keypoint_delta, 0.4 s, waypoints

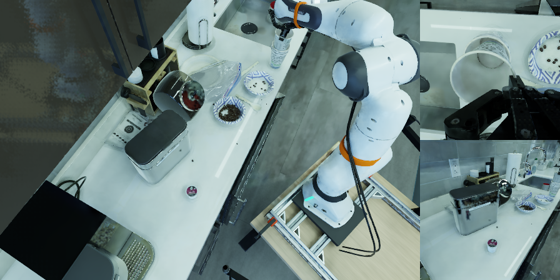R 327 886 971, -6 99 14, -42 10 -90, 2. Camera 1105, 0 89 46, 100 0 0

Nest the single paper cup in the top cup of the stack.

R503543498497499501501499509
